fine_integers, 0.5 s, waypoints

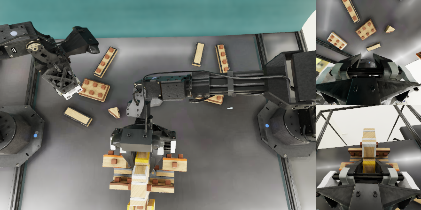R -118 24 163, -82 5 -58, 9 99 -5, 30. L 121 242 156, -3 8 -100, -80 -61 -2, 42. Camera -120 -7 704, 29 -2 -96, -3 -100 1
-11804,2411,16310,-1278,-21807,38,3017,12057,24209,15588,-27627,13666,985,4243

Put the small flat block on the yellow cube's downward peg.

-11494,2139,8662,82,-20866,125,0,11821,24731,14880,-27474,13592,1373,4288
